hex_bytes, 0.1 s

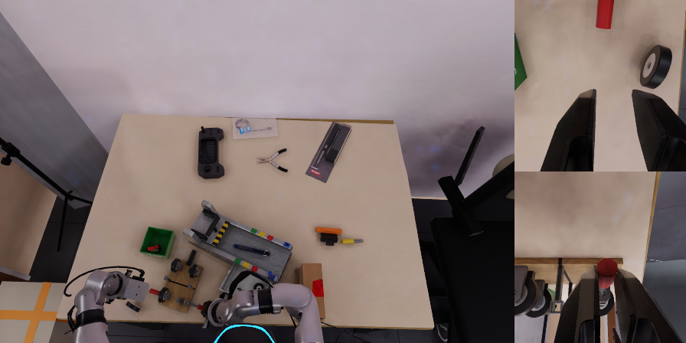R -165 1057 114, -56 81 17, -28 1 -96, 12. L -380 1008 162, 7 99 7, -21 9 -97, 27. Camera 1099, 0 88 48, 100 1 0

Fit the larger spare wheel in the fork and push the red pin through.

800800800800800800FFF8048387FC7DF7FD85DA96
